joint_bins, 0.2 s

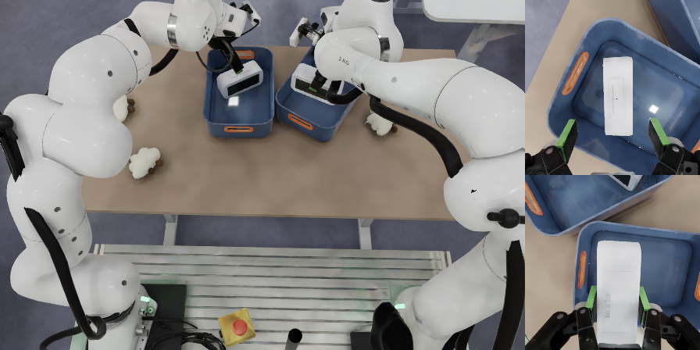R joints 25 6 -1 -112 12 128 -45, 557 -110 175, 11 22 -97, 91 -42 1, 47. L joints -9 21 -14 -97 -4 129 42, 651 131 132, 14 -22 -97, -85 -52 -1, 82. Camera -193 26 1118, 44 1 -90, 3 -100 0

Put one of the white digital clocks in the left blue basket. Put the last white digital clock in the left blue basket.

131 135 132 137 129 126 123 21 134 117 129 122 123 123 136 255
